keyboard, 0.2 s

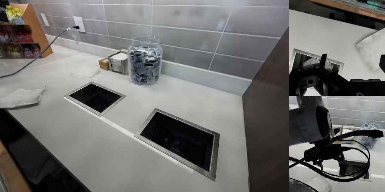R -492 57 455, 5 93 -35, -94 16 29, 88. Camera 403, 1 61 79, 100 -2 0

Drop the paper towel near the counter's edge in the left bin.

> a4 f8 s1 i1 e2 x33
